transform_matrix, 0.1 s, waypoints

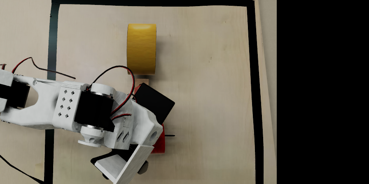R 297 -62 107, 39 -9 -92, 74 -56 37, 71. Camera 286 -73 549, -1 14 -99, 100 1 -1
matrix: 0.549 0.737 0.394 0.297 0.821 -0.565 -0.087 -0.062 0.159 0.371 -0.915 0.107; gripper: 0.071

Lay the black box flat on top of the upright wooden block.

matrix: 0.551 0.734 0.397 0.299 0.818 -0.569 -0.083 -0.063 0.165 0.370 -0.914 0.108; gripper: 0.072
